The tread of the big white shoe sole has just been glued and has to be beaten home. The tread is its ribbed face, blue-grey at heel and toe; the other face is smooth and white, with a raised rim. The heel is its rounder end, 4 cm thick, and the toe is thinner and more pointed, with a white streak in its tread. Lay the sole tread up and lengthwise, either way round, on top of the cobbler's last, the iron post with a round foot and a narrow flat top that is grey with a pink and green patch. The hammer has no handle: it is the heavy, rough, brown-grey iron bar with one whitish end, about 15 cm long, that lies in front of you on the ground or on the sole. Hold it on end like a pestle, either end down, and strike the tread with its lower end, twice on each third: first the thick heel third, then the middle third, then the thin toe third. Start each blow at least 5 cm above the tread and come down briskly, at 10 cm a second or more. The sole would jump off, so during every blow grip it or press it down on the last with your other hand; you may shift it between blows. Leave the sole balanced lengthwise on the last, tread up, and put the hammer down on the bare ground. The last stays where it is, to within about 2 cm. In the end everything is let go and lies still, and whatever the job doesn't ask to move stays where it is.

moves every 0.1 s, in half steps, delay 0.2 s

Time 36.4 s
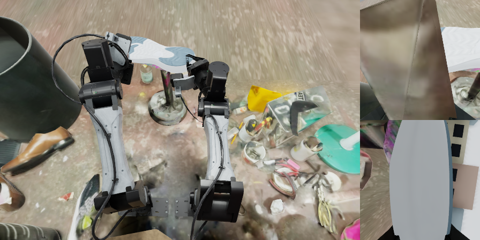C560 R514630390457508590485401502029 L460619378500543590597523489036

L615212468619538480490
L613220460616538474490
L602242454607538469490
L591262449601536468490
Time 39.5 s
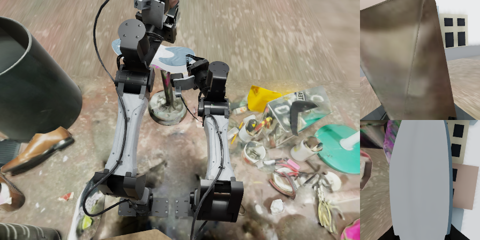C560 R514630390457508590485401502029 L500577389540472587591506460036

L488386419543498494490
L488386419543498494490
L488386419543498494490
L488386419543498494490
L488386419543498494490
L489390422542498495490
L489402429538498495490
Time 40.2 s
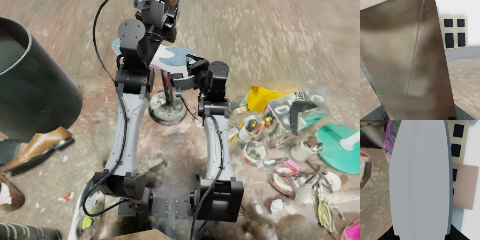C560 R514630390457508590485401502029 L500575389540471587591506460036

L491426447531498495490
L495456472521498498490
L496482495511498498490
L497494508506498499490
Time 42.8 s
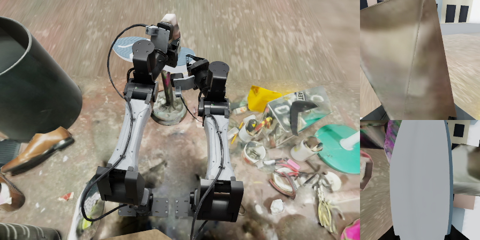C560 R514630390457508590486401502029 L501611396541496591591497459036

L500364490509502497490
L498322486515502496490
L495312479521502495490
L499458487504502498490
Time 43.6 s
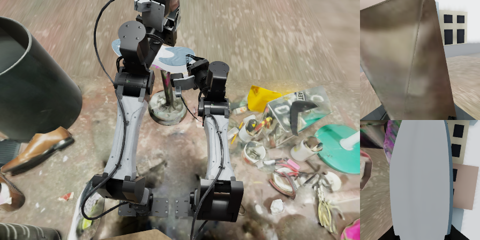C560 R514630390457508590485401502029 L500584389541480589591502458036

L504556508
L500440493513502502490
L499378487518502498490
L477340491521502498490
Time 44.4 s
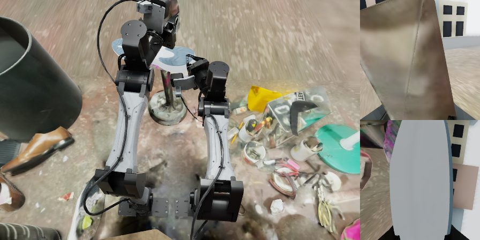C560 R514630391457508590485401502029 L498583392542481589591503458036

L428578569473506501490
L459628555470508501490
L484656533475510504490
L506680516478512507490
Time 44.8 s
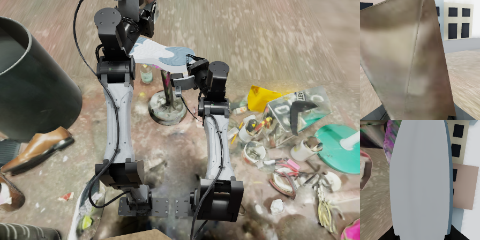C560 R514630391457508590485401502029 L483583399538484591592502462036

L513676506484512509490
L513592495500510510490
L510514485513508509490
L503442485512504504490
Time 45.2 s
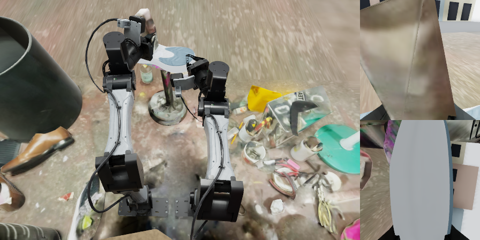C560 R514630391457508590485401502029 L481613404540500591591494460036

L500372483516502499490
L497332481519502497490
L495320479523502494490
L500460490505502496490
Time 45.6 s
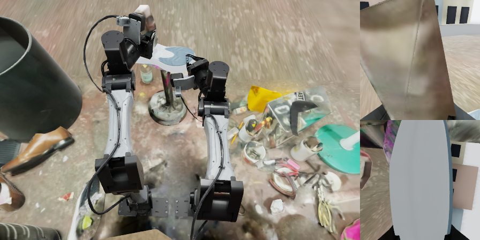C560 R514630391457508590485401501029 L481604402541495591591499459036

L504606515481504499490
L502720543460504501490
L502750553458504505490
L502662533477504506490
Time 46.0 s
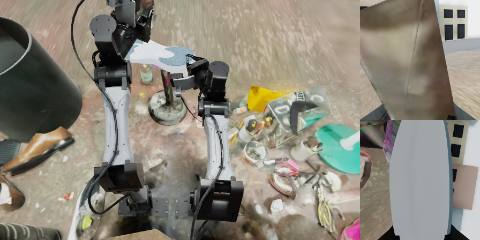C560 R514630391457508590485401501029 L482589397542484589591503458036

L502556504500504507490
L500446493511502505490
L496382488514500500490
L473346493518498498490
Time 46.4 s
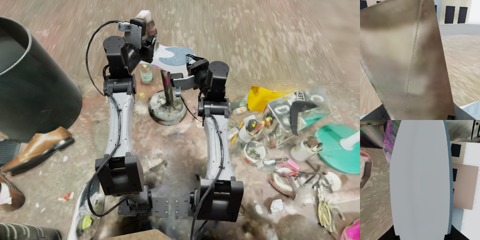C560 R514630391457508590485401502029 L482613402542498591591496458036

L451338497521498495490
L423414512507500493490
L399494537490500493490
L398560558476502493490
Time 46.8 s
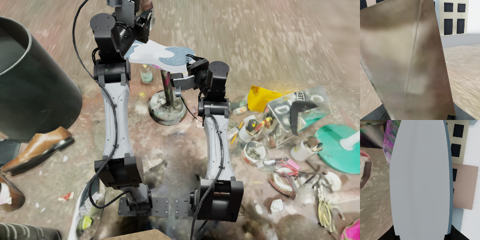C560 R514630391457508590485401502029 L479585399542483589591504458036

L410584566470504491490
L446630553469508495490
L478658531473510501490
L502682514477510506490
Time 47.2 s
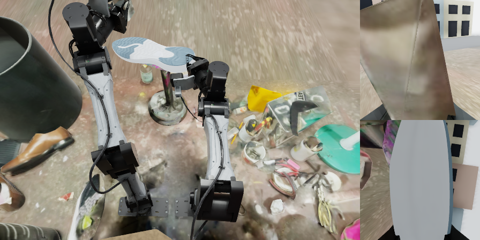C560 R514630391457508590485401502029 L462586406539485591592501461036

L512678504483510510490
L514594490498508513490
L513518482511508515490
L505448486508504503490
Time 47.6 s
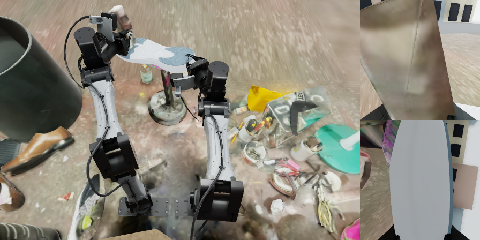C560 R514630390457508590485401501029 L460616411540501592591492460036

L500378483512502496490
L497336481516500494490
L495328479519500494490
L499466492501502496490
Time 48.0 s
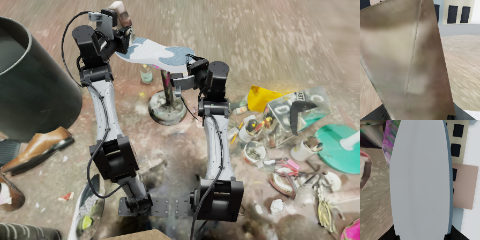C560 R514630390457508590485401502029 L460606409541496591591498459036

L499612516478504497490
L495728543459504496490
L495756550457504499490
L496666527475504504490
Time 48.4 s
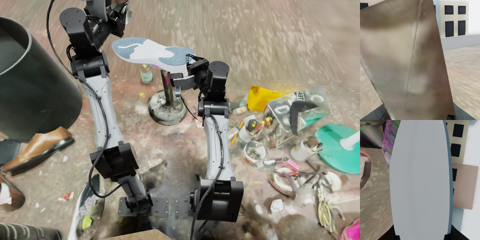C560 R514630390457508590485401502029 L462591404542486590591503458036

L502554501500504510490
L500456493508500506490
L495392489513498499490
L492356487515498496490
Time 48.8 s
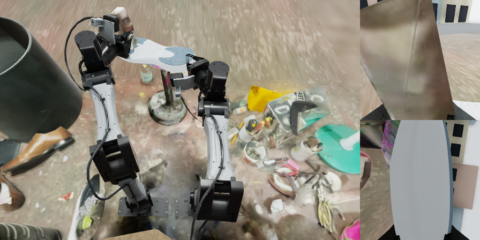C560 R514629390457508590486401502029 L461616409542499591590495458036

L490346486519498494490
L491418491506498492490
L490494510490500490490
L484552530478500490490
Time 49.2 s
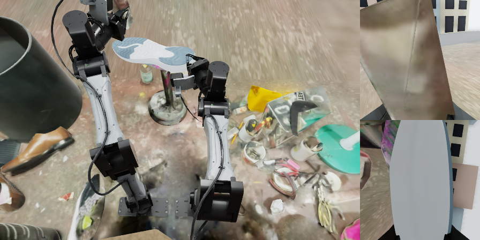C560 R514629390457508590486401502029 L462589405542486589591504458036

L481570538474498489490
L483560532480498491490
L486542520486498492490
L489528512492498494490
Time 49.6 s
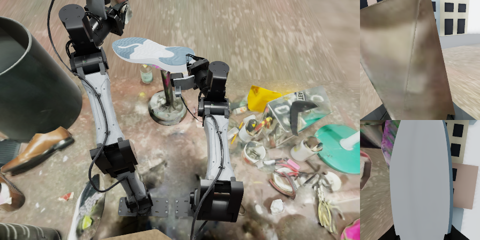C560 R514629390457508590486401502029 L462588406542487590590502457036

L489528512491498496490
L489528512492498497490
L489528512492498497490
L489526512492498497490
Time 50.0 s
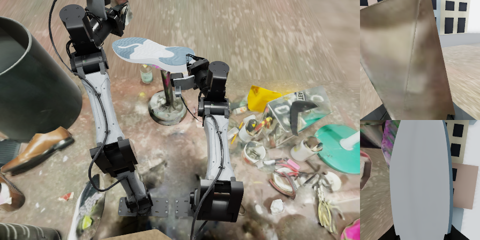C560 R514629390457508590486401502029 L462589406542488590590500457036

L489526512492498497490
L489526512492498497490
L489526512492498497490
L489526512492498497490
L489526512492498497490
L490524510492498497490
L490520510495498497490
L493514507
L494508505
L494500501
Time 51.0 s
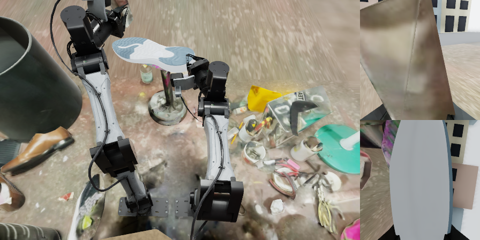C560 R514629390457508590485401502029 L461591407542490590591498458036

L496494499
L497492498
L497492498
L497492498
L497492498
L497492498
L498492499
L498492499
L501492498
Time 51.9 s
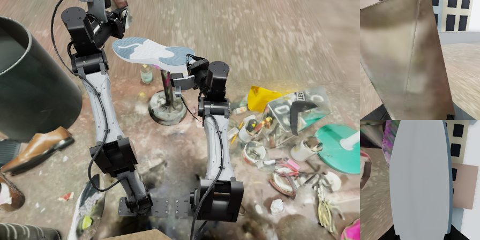C560 R514629390457508590485401502029 L460593408541491591591496458036

L501494498
L488500499503498507490
L476506500504492512490
R498502499500500500540 L448520501500484524490
R500502500500500500540 L428534501499478536490
R498504499500500500540 L402556497493470549490
R498502499499500502532 L383572496487464557490
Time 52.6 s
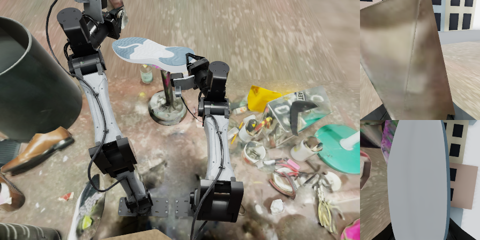C560 R514629390457508590485401501051 L456594407538492592593502462036

R497502500499500502527 L376592492479464561490
R497500500499500502512 L374606488474466562490
R497498500 L383620482464472558490
R497494500 L390630477458474553490
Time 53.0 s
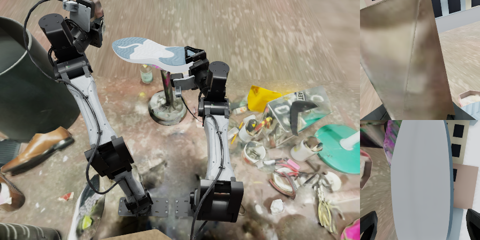C560 R514630390457508590485401502097 L436602406520503598595524480036

R497492500 L403642471450478541490
R497490500 L415650465443480529490
R497488500 L437660461437482510490
R497488500 L454668458433480495490
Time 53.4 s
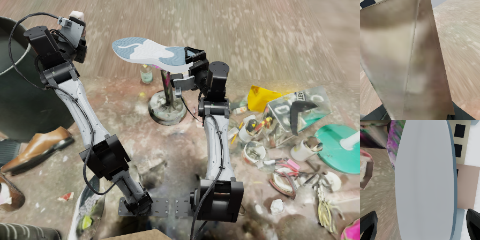C560 R514630390457509590485401503097 L417620402499524597590543490036

R497488500 L485678455430478478490
R497486500 L507682451429474465490
R497486500 L534682448430470456490
R497486500 L553676449429466451490
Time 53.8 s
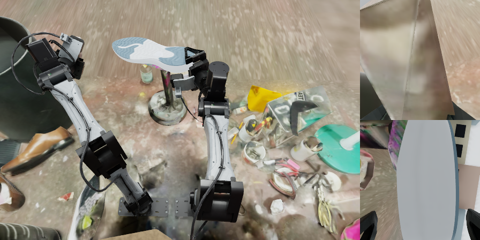C560 R514631390457510590485401503097 L407643396487552584592539490036

R497486500 L576668451432464448490
R497486500 L587662449433462449490
R497486500 L594660439434458451490
R499486502 L596658433432456455490
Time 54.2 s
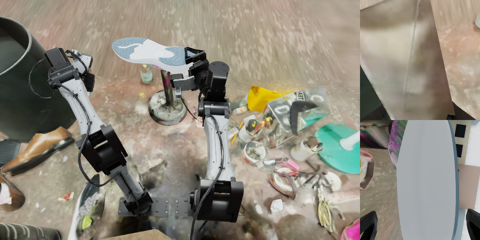C560 R514631390457510590485401503097 L412667389487578561598518497036

R500488500 L595654430433456460490
R500492500 L596652428434458466490
R499494502 L591646425436462473490
R499494502 L585640423438466477490
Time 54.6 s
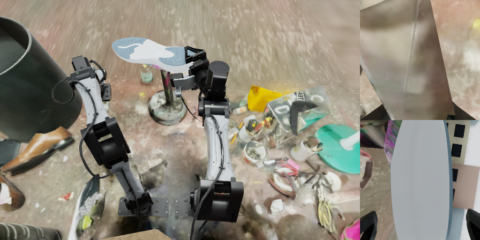C560 R514630390457509590485401502097 L425689384493593535599502514036

R500494500 L570626427447472482490
R502494501 L558614431454478485490
R502494501 L544596440465484490490
R500494500 L534580448471488492490
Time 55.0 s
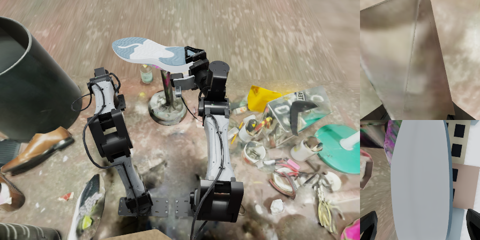C560 R514630390457509590485401502097 L435709378498599513596498528036

R499494502 L528562456476494493490
R499494502 L526548459479496492490
R499494502 L524534458479500492490
R499494502 L526524455477500491490
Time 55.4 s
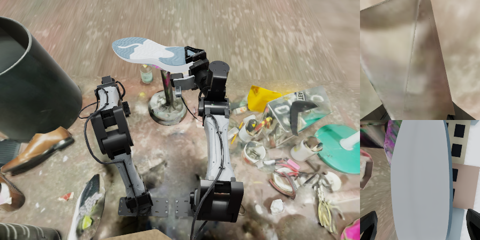C560 R514630390457509590485401502097 L437720376498600508594499534036

R499494502 L529518452477502491490
R500496500 L528518449475502490490
L529518447475502490490
L529516447472502491490
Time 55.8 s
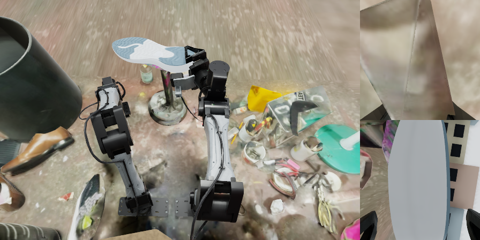C560 R514629390457508590485401502097 L437722378497599510594499535036

L529516447474502489490
L529516447474502489490
L529516447474502489490
L529516447474502489490
L529516447474502489490
L529514447475502490490
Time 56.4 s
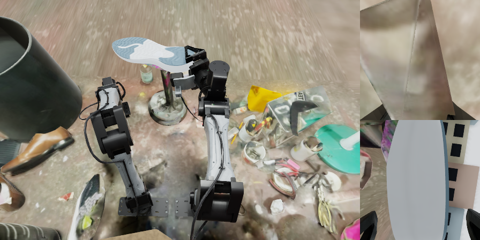C560 R514629390457508590485401502097 L437722377497599510594499535036

L526512452477502491490
L521506459481500492490
L515504464483500493490
L514504466485500494490
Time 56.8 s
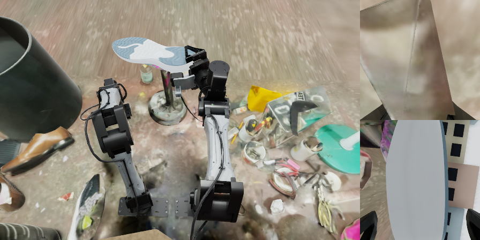C560 R514629390457508590485401502097 L438723375499600506594499534036

L513504468485500494490
L513502468486500495490
L513502468486500495490
L513502468486500495490
L513502468485500494490
L513502468485500494490
L513502470486500495490
L510502475489500495490
L509502477489500495490
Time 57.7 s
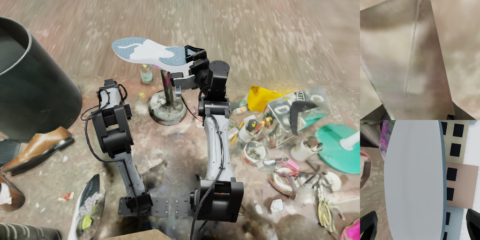C560 R514629390457508590485401502097 L439724374499600504594499534036

L509502477489500495490
L509502477491500496490
L509502477491500496490
L509502477491500496490
L509500477491500496490
L509500480491500496490
L509500480491500496490
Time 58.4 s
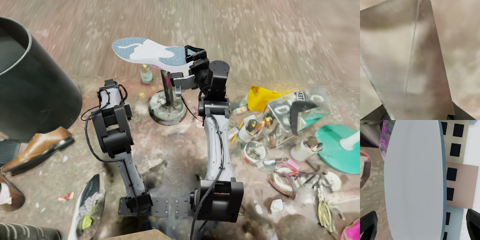C560 R514629390457508590485401502097 L439724374500600503594499534036

L508498481492500497490
L507500483492500497490
L507500483492500497490
L507500483492500497490
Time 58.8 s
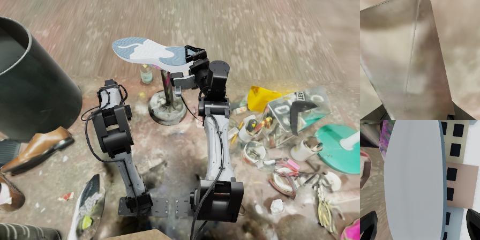C560 R514629390457508590485401502097 L439724373500600502594499534036

L507500483492500497490
L507498483492500497490
L506498485492500497490
L505498489
L505498493
L502498497
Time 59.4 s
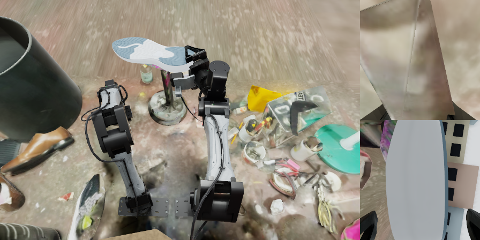C560 R514629390457508590485401502097 L440724372501600500594499534036

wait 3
R504500498 L501506498
R509500494 L501512498
R520498485 L500512500500500500540
R532496476 L500510500500500500540
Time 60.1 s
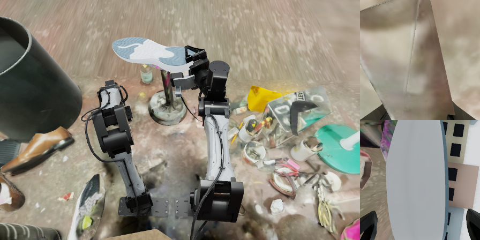C560 R514629390457508590485401502097 L440724371501600499594499534036

R540492464 L500508500500500500540
R539494459 L500508500500500500508
R536500459498492499500 L500496500
R533506460497492498500 L500482500
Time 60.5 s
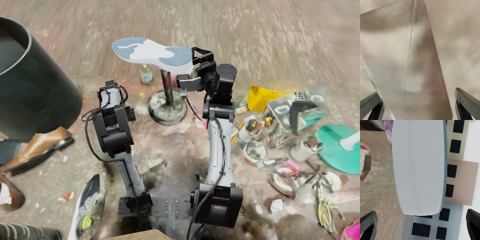C560 R521628387460507592486401501097 L440725371501600499594499534078

R527510465496490499500 L500454500
R519510469496490499500 L500426500
R505510479496490499500 L501406498
R495512487496490499500 L503394492
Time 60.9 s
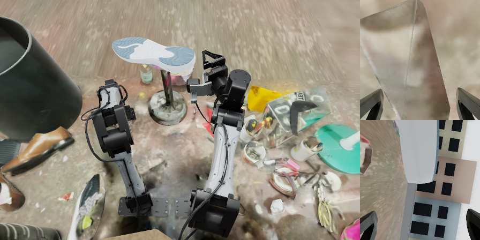C560 R529627382461505592486401500097 L440722372501600498594499534080

R490512490496492499500 L504408488
R493512493496494499500 L506428485
R495508494496496499500 L507460480
R496508495496496499500 L507480483
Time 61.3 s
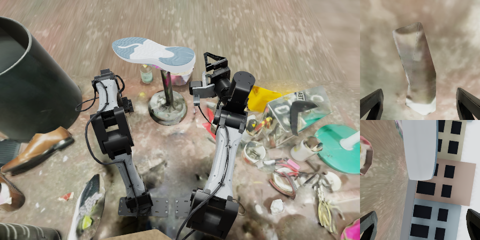C560 R529627380459506591486401500097 L439708374500600501594499534080

R496508495496496499500 L505488486
R496506495 L503490492
R496506495 L502488497
R496506495 L501488498
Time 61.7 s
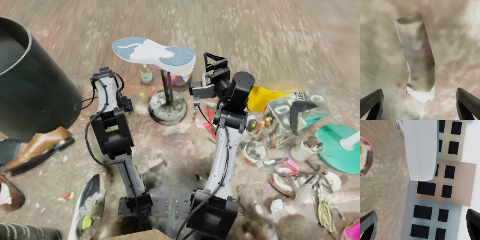C560 R529627380459506591486401500097 L440706372501600498594499534080

R498506496 L501490498
R498506496 L501490498
R496506495 L501490498
R496506495 L501490498
R496506495 L501490498
R496506495 L501488498
R496506495 L501490498
R498504496 L501490498
L501494498
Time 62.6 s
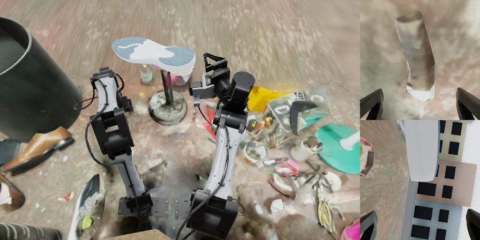C560 R529628380458506591486401501097 L440705371501600498594499534080

L501496498
L501496498
L501496498
R500496500 L501496498
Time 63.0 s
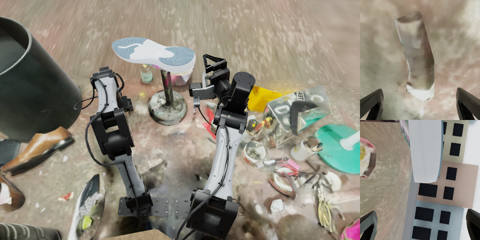C560 R529628380457508590486401502097 L440705371501600498594499534080

R500496500 L501496498
R500494500
R500494500
R500496500
